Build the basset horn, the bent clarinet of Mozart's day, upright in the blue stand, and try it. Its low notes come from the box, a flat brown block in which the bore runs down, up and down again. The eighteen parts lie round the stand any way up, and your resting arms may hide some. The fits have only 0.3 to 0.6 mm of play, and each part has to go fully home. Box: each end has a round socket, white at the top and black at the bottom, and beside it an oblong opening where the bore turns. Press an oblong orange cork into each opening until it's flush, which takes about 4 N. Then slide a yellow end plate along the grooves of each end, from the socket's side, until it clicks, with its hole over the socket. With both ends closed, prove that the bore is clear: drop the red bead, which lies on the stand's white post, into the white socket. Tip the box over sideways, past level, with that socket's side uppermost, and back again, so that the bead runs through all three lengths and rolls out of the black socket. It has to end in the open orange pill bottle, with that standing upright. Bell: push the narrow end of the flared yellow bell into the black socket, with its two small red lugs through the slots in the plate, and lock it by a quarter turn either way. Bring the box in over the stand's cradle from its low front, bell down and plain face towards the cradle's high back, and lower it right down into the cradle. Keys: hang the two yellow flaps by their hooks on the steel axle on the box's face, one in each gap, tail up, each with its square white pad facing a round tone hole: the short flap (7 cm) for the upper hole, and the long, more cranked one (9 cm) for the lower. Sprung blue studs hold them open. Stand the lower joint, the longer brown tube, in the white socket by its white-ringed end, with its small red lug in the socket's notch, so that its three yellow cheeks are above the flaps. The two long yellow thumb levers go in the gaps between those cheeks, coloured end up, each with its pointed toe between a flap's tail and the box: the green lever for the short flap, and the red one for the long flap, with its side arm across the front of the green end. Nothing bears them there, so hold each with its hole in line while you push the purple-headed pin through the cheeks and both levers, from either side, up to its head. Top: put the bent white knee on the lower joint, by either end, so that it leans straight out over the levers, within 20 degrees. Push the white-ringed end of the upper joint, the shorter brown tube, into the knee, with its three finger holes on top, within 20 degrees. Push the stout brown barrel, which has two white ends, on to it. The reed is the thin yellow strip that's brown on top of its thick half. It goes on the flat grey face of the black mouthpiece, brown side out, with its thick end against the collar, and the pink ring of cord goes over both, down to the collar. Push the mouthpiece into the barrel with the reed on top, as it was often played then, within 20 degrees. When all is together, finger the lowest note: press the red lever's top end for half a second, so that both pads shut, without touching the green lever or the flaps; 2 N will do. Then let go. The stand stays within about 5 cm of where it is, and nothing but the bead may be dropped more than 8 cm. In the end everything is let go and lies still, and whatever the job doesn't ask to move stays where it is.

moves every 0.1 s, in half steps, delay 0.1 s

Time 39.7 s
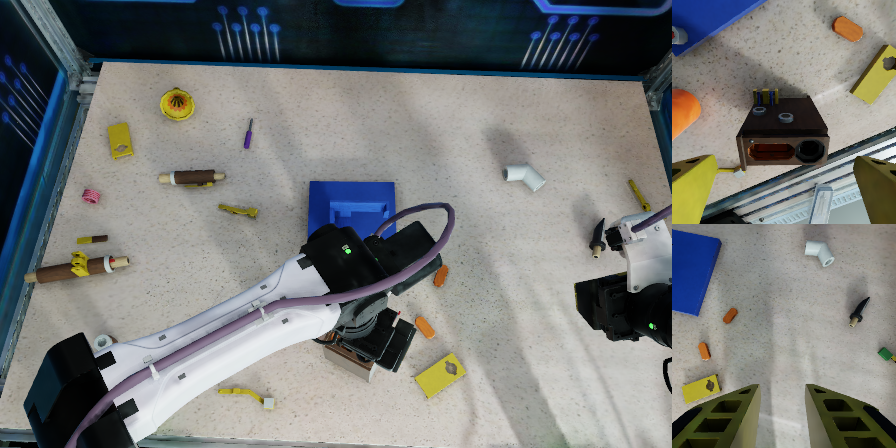C565 R586652305487583555597500523028 L512675294506600500588495453090

R501496506 L499522489495500504500
R502496504 L500514491
L503504496
hold
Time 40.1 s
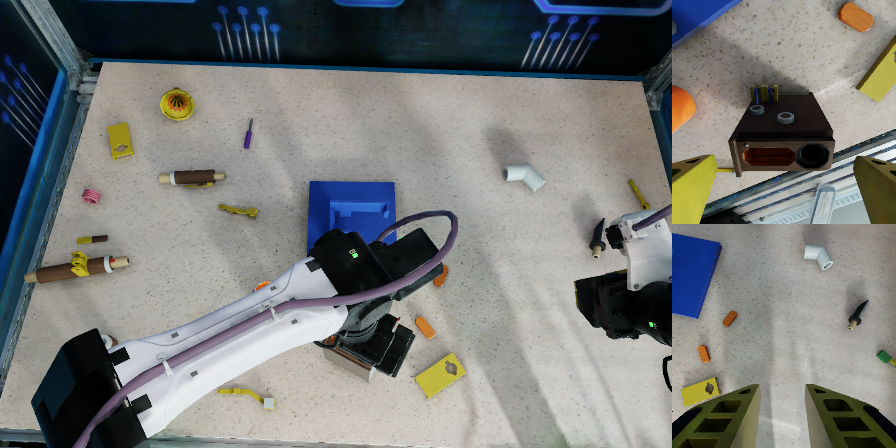C565 R586652306487582556597500523028 L512678292504600498588495452090

hold
hold
L499508503
L499520503499500503500
L497530504
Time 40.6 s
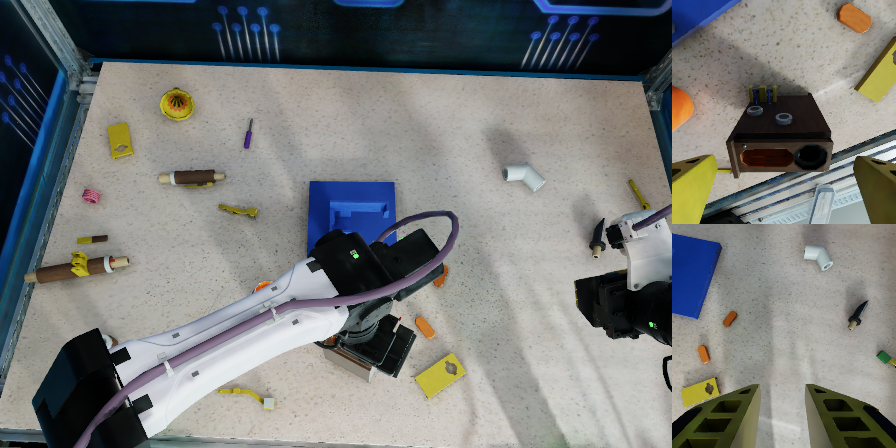C565 R586652306487582556597500523028 L512678292504600498588495453090

L495534504497498504500
L497532504
L499526503
L501520502
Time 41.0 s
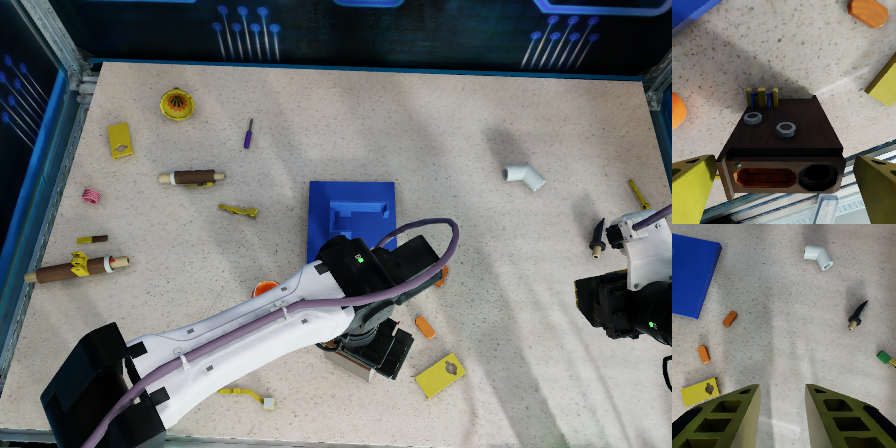C565 R586652306487582556597500523028 L512683292502600497588496453090

L499518503
L502518504
L499516503
L499518503
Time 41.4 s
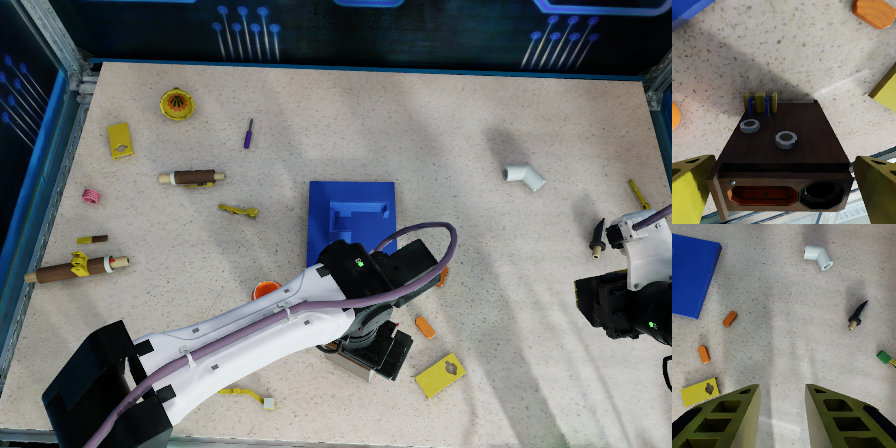C565 R586652306487582556597500523028 L512686292503600497588496453090

L498518501
L498514501
L498508501
L498504501
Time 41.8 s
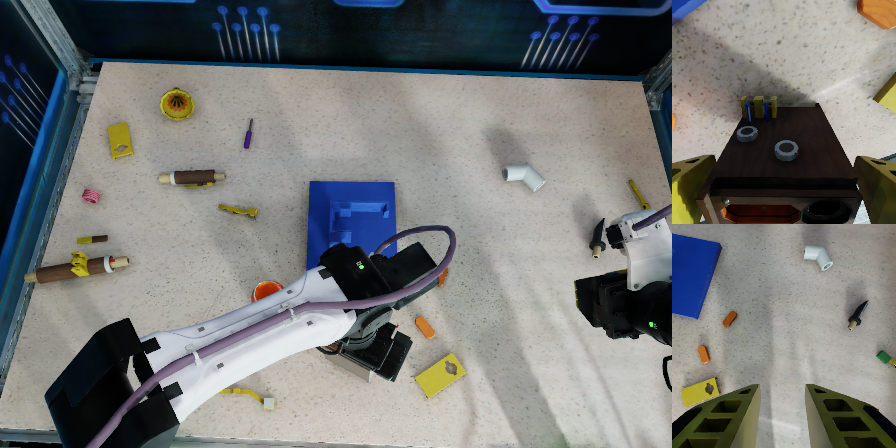C565 R586652306487582556597500523028 L513688292503600497588496453090

L498504501
L497504499
L496504500
L496502500
hold
